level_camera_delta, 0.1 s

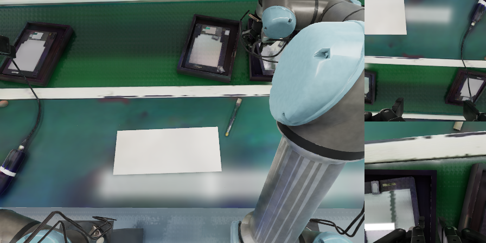R 254 693 598, 6 100 5, -100 6 7, 24. L -382 344 302, -1 88 47, -100 -1 -1, 87. Camera 779, -3 91 40, 100 4 0

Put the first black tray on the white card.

R499515558494501499501
